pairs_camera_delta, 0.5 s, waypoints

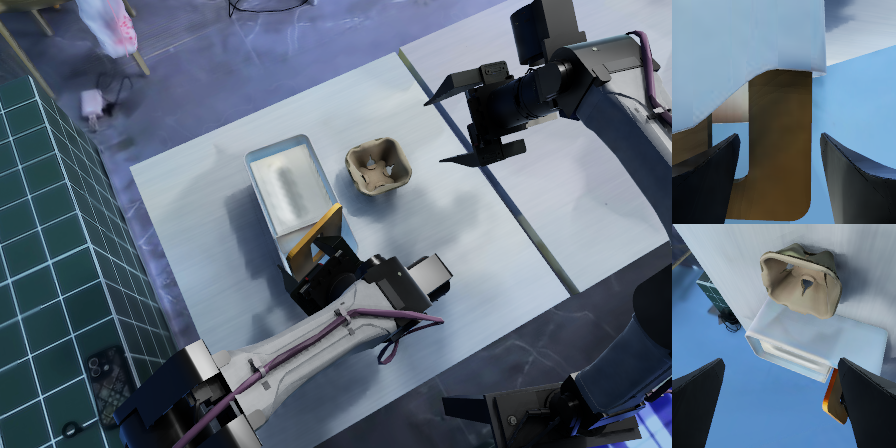R 164 -145 683, -40 6 91, 29 95 7, 86. L -53 51 677, -51 -21 84, -69 69 -24, 61. Camera 762, 0 -35 -94

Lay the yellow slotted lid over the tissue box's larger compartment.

R: position x=+0 y=+0 z=+0 grip=+1 | L: position x=+4 y=+4 z=+1 rotation rx=-1.9 ry=+2.2 rz=-0.7 grip=-6
